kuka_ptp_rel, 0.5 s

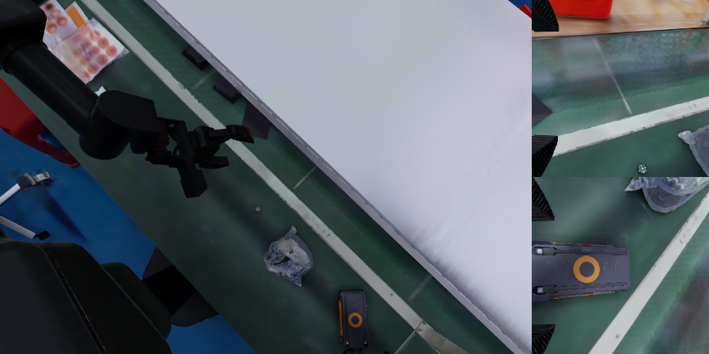R joints 42 -42 -29 -80 -8 -8 59, 207 -522 84, 42 40 -81, 70 -71 1, 105. L joints -77 64 -121 -143 4 49 3, 358 105 207, 54 -44 -72, -73 18 -66, 105. Camera 278 -67 944, 10 10 -99, 70 -71 0

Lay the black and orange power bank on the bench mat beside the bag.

R: PTP_REL {A1 -0.04, A2 0.09, A3 0.15, A4 -0.07, A5 0.06, A6 0.07, A7 -0.09}
